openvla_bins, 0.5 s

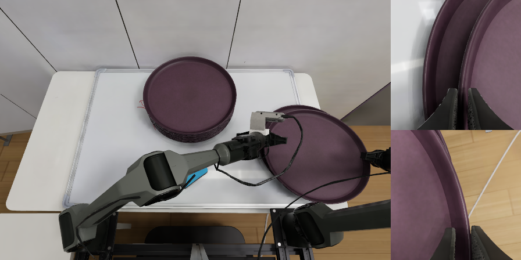R 587 89 712, -5 -5 100, 98 20 6, 11. L 255 18 762, 52 -12 84, 85 8 -52, 6. Camera 761, 0 -42 -91

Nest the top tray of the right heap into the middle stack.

113 104 91 136 125 132 0 114 97 84 136 124 132 0
